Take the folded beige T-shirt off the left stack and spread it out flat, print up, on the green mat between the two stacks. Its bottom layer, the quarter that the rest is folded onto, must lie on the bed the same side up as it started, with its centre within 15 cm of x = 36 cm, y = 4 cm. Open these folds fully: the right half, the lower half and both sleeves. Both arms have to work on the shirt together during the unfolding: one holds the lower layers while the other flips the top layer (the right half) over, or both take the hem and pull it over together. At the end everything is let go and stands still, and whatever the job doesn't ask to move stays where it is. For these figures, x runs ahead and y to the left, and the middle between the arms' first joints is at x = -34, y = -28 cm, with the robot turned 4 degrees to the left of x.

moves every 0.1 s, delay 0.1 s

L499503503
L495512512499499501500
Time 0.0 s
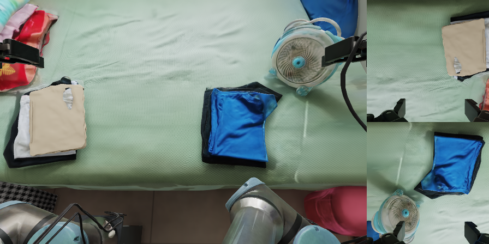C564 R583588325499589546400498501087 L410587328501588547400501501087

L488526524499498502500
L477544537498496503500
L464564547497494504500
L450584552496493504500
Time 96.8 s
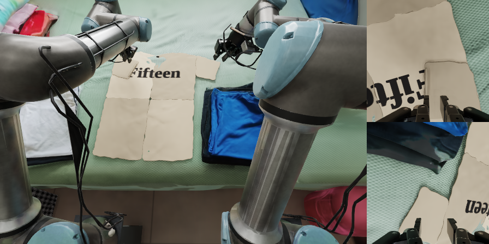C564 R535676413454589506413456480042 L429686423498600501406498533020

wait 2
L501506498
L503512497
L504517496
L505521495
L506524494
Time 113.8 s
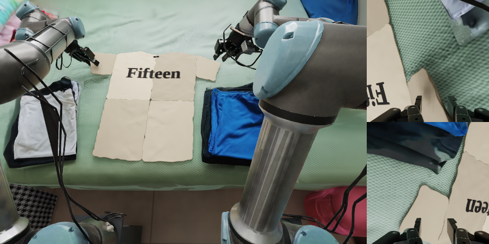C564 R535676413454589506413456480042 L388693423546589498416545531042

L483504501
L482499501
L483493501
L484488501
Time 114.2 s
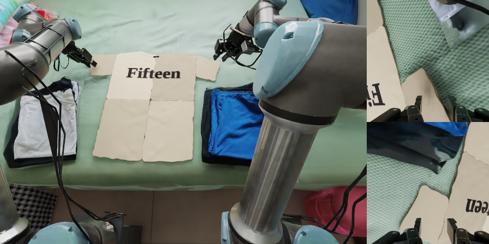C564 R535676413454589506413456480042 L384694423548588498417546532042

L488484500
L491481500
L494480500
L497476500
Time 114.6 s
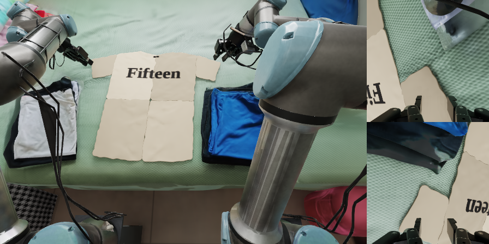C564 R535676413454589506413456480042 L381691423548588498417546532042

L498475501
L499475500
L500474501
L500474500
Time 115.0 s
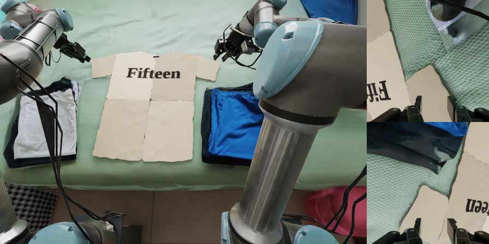C564 R535676413454589506413456480042 L380685423548588498417546532042

L500474500
L500478500
L500484500
L500490501
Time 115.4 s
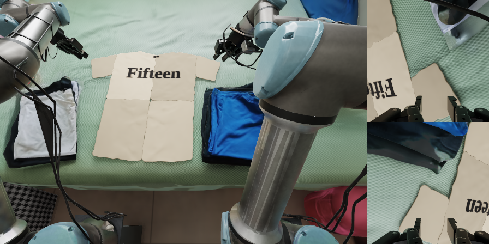C564 R535676413454589506413456480042 L380679423548588498417546532042

L500494501
L500497501
L500498501
hold
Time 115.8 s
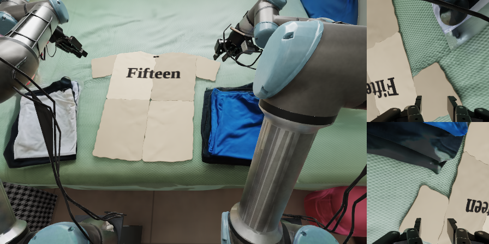C564 R535676413454589506413456480042 L380677423548588498417546532042

hold
hold
hold
hold
hold
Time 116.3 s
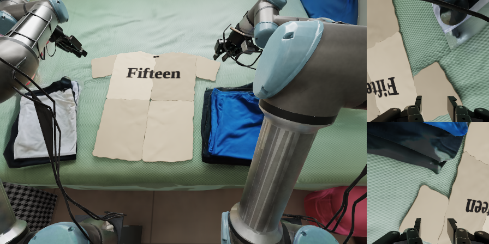C564 R535676413454589506413456480042 L380677423548588498417546532042

hold
hold
hold
hold
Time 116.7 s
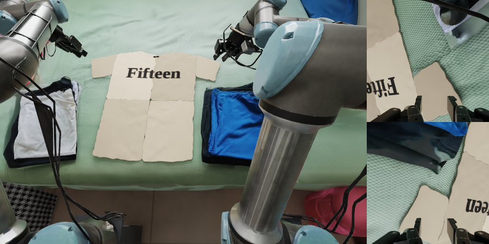C564 R535676413454589506413456480042 L380677423548588498417546532042

hold
hold
hold
hold
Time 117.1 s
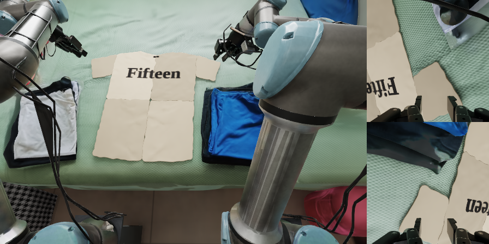C564 R535676413454589506413456480042 L380677423548588498417546532042

done
